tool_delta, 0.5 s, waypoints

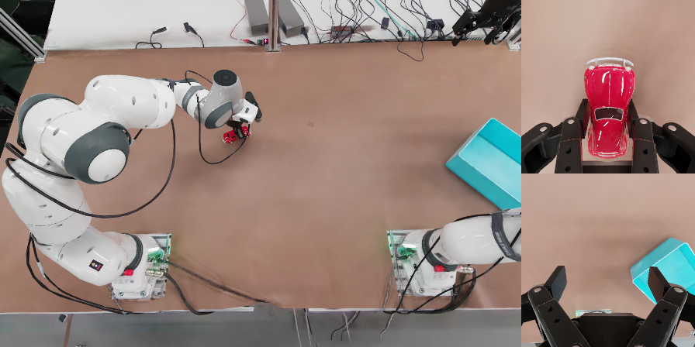R 609 624 634, 4 100 -5, 100 -4 1, 87. L -121 974 531, 0 100 0, 40 0 -92, 41. Camera 1030, -2 94 34, 100 3 0

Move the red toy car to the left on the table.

L622573499500500483460
